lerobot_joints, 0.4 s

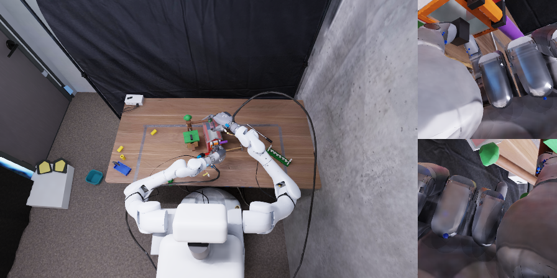R joints -29 -47 -30 -117 -26 -5 29, 589 -26 297, 22 41 -89, -93 -19 -32, 45, tips -62 -135 235, -58 -190 236, -28 -145 135, -6 -146 132, 13 -153 122. L joints 28 40 56 -130 114 -37 -25, 486 -55 169, 91 16 -39, 21 -97 9, 11, tips -65 157 213, -66 177 215, -37 152 123, -16 154 122, 3 162 113. Camera -103 -32 1455, 46 2 -89, 1 -100 -2
{"right_j1.pos": -29.3, "right_j2.pos": -46.6, "right_j3.pos": -30.2, "right_j4.pos": -117.4, "right_j5.pos": -25.7, "right_j6.pos": -5.1, "right_j7.pos": 29.2, "right_grip.pos": 48, "right_thumb_x.pos": -61.6, "right_thumb_y.pos": -134.5, "right_thumb_z.pos": 235.4, "right_index_x.pos": -58.1, "right_index_y.pos": -190.4, "right_index_z.pos": 236.0, "right_middle_x.pos": -27.8, "right_middle_y.pos": -145.1, "right_middle_z.pos": 135.3, "right_ring_x.pos": -6.3, "right_ring_y.pos": -146.4, "right_ring_z.pos": 131.6, "right_little_x.pos": 12.8, "right_little_y.pos": -152.7, "right_little_z.pos": 122.5, "left_j1.pos": 28.1, "left_j2.pos": 40.2, "left_j3.pos": 56.1, "left_j4.pos": -130.3, "left_j5.pos": 113.9, "left_j6.pos": -37.1, "left_j7.pos": -25.0, "left_grip.pos": 11, "left_thumb_x.pos": -64.9, "left_thumb_y.pos": 156.8, "left_thumb_z.pos": 213.3, "left_index_x.pos": -66.2, "left_index_y.pos": 177.1, "left_index_z.pos": 215.5, "left_middle_x.pos": -36.6, "left_middle_y.pos": 151.7, "left_middle_z.pos": 123.2, "left_ring_x.pos": -15.8, "left_ring_y.pos": 154.2, "left_ring_z.pos": 121.6, "left_little_x.pos": 3.3, "left_little_y.pos": 161.7, "left_little_z.pos": 113.4}

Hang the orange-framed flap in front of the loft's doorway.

{"right_j1.pos": -23.2, "right_j2.pos": -39.8, "right_j3.pos": -37.5, "right_j4.pos": -116.6, "right_j5.pos": -32.6, "right_j6.pos": -14.1, "right_j7.pos": 33.8, "right_grip.pos": 51, "right_thumb_x.pos": -61.6, "right_thumb_y.pos": -134.5, "right_thumb_z.pos": 235.4, "right_index_x.pos": -58.1, "right_index_y.pos": -190.4, "right_index_z.pos": 236.0, "right_middle_x.pos": -27.8, "right_middle_y.pos": -145.1, "right_middle_z.pos": 135.2, "right_ring_x.pos": -6.3, "right_ring_y.pos": -146.4, "right_ring_z.pos": 131.6, "right_little_x.pos": 12.8, "right_little_y.pos": -152.7, "right_little_z.pos": 122.5, "left_j1.pos": 28.1, "left_j2.pos": 40.2, "left_j3.pos": 56.1, "left_j4.pos": -130.3, "left_j5.pos": 113.8, "left_j6.pos": -37.1, "left_j7.pos": -25.1, "left_grip.pos": 0, "left_thumb_x.pos": -65.0, "left_thumb_y.pos": 156.5, "left_thumb_z.pos": 213.4, "left_index_x.pos": -66.1, "left_index_y.pos": 176.9, "left_index_z.pos": 215.4, "left_middle_x.pos": -36.6, "left_middle_y.pos": 151.7, "left_middle_z.pos": 123.2, "left_ring_x.pos": -15.9, "left_ring_y.pos": 154.3, "left_ring_z.pos": 121.5, "left_little_x.pos": 3.3, "left_little_y.pos": 161.8, "left_little_z.pos": 113.4}
